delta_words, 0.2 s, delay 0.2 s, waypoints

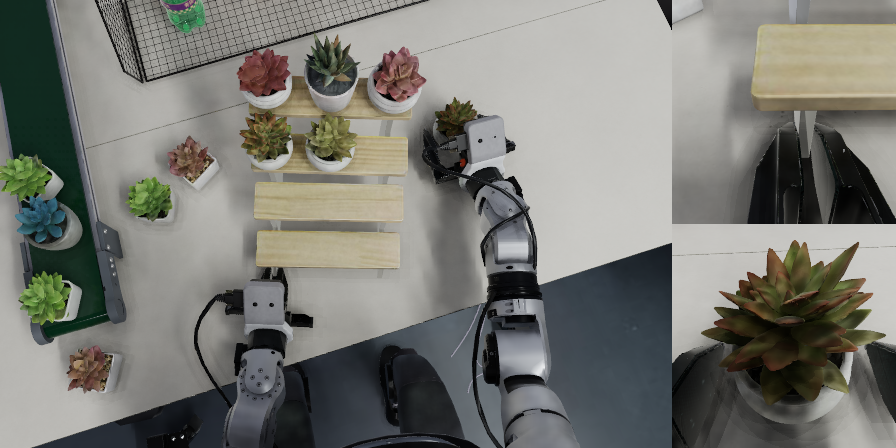R 175 805 337, -26 38 89, 96 2 28, 81. L -86 815 125, 3 43 90, 100 1 -3, 8. Camera 825, 0 97 23, 100 0 0

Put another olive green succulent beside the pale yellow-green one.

R left 2 down 9 away 5 tipaway 0 close 54 L right 0 tipaway 0 close 8
